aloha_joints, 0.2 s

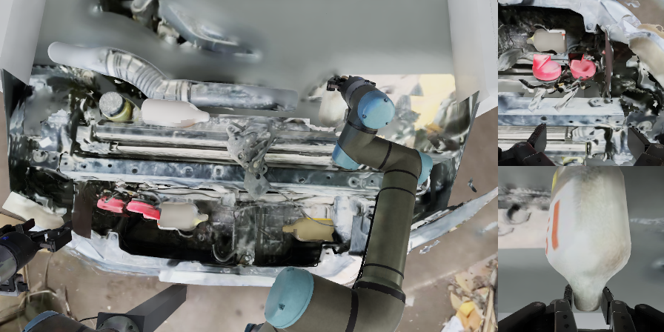R joints 72 -61 76 -143 -77 -14, 843 -379 589, 64 3 -77, -2 100 2, 34. L joints 71 -127 113 -103 -82 -16, 367 358 709, 47 -1 -88, 1 100 0, 88. Camera 357 -122 1530, 21 2 -98, 6 -100 0
[1.245, -2.224, 1.974, -1.798, -1.439, -0.271, 1.00, 1.256, -1.061, 1.324, -2.503, -1.350, -0.238, 0.39]

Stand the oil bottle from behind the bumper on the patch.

[1.245, -2.224, 1.974, -1.798, -1.439, -0.271, 1.00, 1.201, -1.043, 1.311, -2.454, -1.166, -0.418, 0.00]
